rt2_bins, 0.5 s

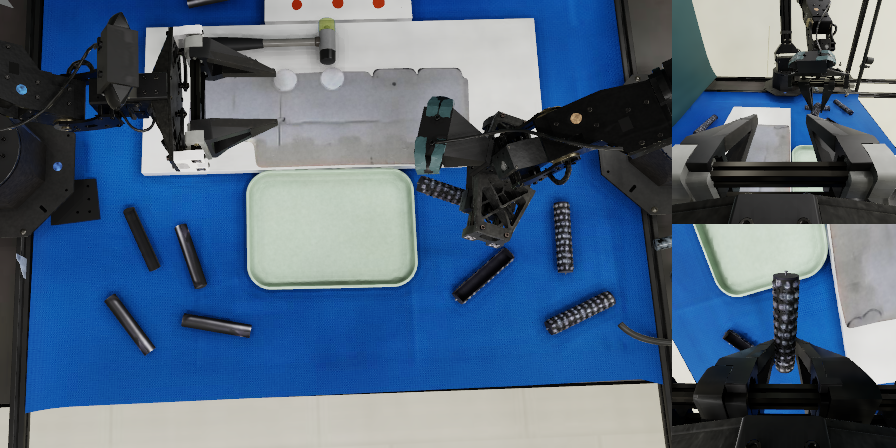R -87 -165 105, -7 24 -97, 95 -27 -13, 18. L 5 81 241, 2 -100 -4, -100 -2 2, 51. Camera -268 10 925, 19 -1 -98, -4 -100 0

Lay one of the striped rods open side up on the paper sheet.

0 138 161 140 182 129 137 235 126 102 113 126 127 125 52
